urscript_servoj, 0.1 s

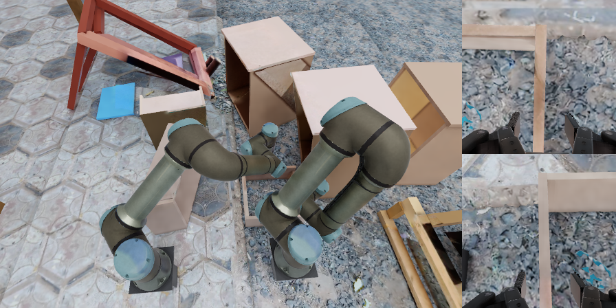R joints 31 -58 163 -178 -80 32, 228 -306 137, 1 34 -94, 100 -3 0, 55. L joints 34 -34 78 -134 -91 36, 518 -256 135, 0 0 -100, 100 -3 0, 57. Camera -185 -31 1308, 56 -3 -83, -8 -100 -1
servoj([0.5467, -1.0172, 2.8409, -3.1082, -1.3969, 0.5599]) # right
rq_move(95) # right
servoj([0.5885, -0.5933, 1.3565, -2.3370, -1.5803, 0.6284]) # left
rq_move(90) # left

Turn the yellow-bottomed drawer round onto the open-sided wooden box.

servoj([0.5378, -0.7555, 2.8169, -3.3364, -1.3992, 0.5514]) # right
rq_move(126) # right
servoj([0.5856, -0.5328, 1.3558, -2.3972, -1.5804, 0.6254]) # left
rq_move(126) # left
